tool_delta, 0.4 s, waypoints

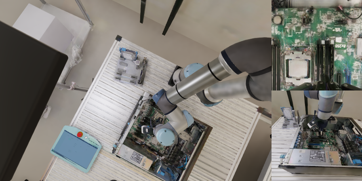R 135 958 -163, -2 100 1, -47 0 -88, 3. Camera 1028, 1 100 7, 100 -1 0

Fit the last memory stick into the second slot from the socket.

R501499505500500500497
